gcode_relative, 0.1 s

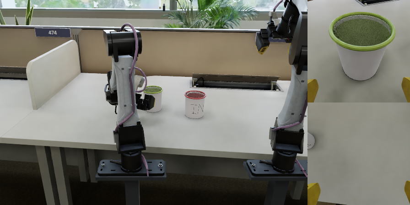R 276 -271 309, 47 2 -88, 2 -100 -1, 94. L 385 215 74, 77 -51 -38, -53 -84 5, 94. Camera -703 160 536, 92 0 -40, 0 -100 0

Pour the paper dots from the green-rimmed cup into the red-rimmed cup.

T2 G91 G1 X0.2 Y1.3 Z-1.7 A-0.3 B-0.6 C-0.6 S94.4
